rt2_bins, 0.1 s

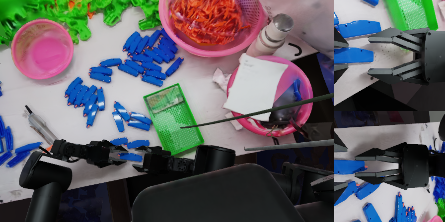R 168 128 38, 26 78 -57, 95 -32 0, 46. L 186 184 24, -22 -67 -71, -95 32 0, 25. Camera 153 27 886, 19 -4 -98, -19 -98 0

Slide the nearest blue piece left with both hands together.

0 128 128 128 128 128 128 150 128 128 130 128 128 128 226
